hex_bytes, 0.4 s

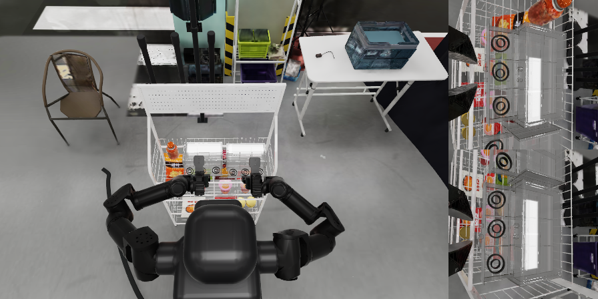R 156 1248 605, -2 81 58, 100 0 3, 28. L -98 1249 612, -3 81 58, 100 1 4, 28. Camera 1402, 1 85 53, 100 -2 0

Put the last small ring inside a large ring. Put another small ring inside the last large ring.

done
